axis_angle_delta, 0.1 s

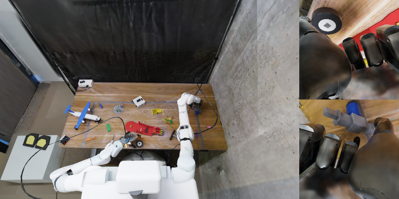R 667 -490 88, -18 -7 -98, -41 91 1, 42, tips -30 -136 240, -29 -189 242, -7 -144 142, 13 -146 138, 32 -150 128. L 332 47 49, -7 -25 -96, 97 -26 0, 82, tips -44 123 234, -45 220 234, -12 152 144, 5 158 133, 24 162 123. Camera -106 -29 1373, 55 -2 -83, -2 -100 2

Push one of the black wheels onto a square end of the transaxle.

right position: -0.2 -1.9 -0.5; rotation: -0.59 -0.62 -0.52 0.7; gripper: 4.3
left position: 0.1 0.0 0.1; rotation: -0.05 -0.84 0.54 0.1; gripper: 8.4; thumb: 0.0 0.0 0.0; index: 0.0 -0.1 0.0; middle: 0.0 0.0 0.0
